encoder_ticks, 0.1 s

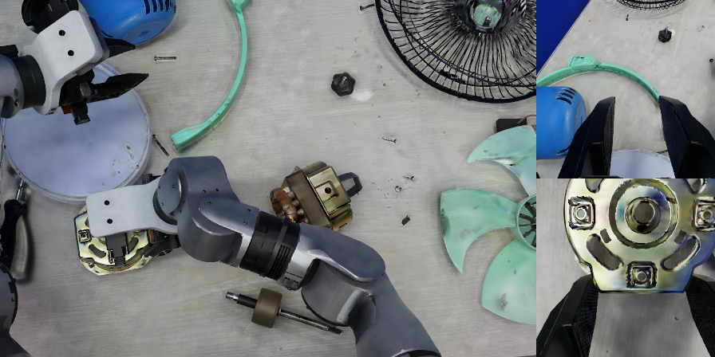R joints -64 5 50 23 -14 56 64, 241 119 39, -8 46 -89, 99 12 -3, 55. L joints -70 47 -29 33 -21 25 -72, 395 98 184, 31 -76 -57, -94 -34 -7, 30. Camera 134 -21 848, 19 -2 -98, -9 -100 0
1320,2101,2613,2307,1894,2691,2778,55,1256,2586,1718,2428,1811,2338,1232,30

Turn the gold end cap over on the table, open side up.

1415,1981,2529,2048,1925,2735,2820,14,1256,2586,1718,2428,1811,2338,1232,30
